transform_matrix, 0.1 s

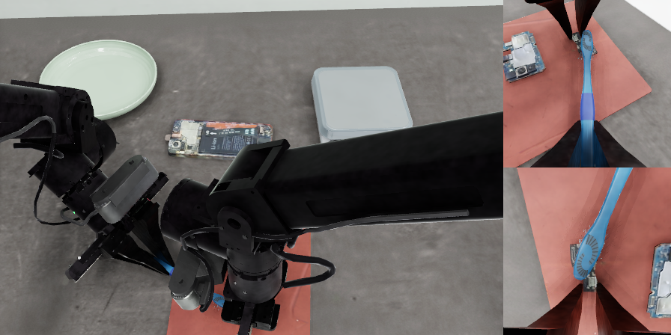R 181 -5 15, -1 -2 -100, 96 -28 0, 10. L 247 109 31, -45 -62 -64, -80 60 -2, 9. Camera -75 21 612, 63 -5 -78, -7 -100 0
right matrix: 0.283 0.959 -0.011 0.181 0.959 -0.283 -0.022 -0.005 -0.024 -0.004 -1.000 0.015; gripper: 0.010
left matrix: -0.392 -0.802 -0.450 0.247 -0.506 0.597 -0.623 0.109 0.768 -0.016 -0.640 0.031; gripper: 0.009

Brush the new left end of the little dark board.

right gripper: 0.007
left matrix: -0.389 -0.802 -0.453 0.249 -0.504 0.597 -0.624 0.103 0.771 -0.015 -0.637 0.024; gripper: 0.000
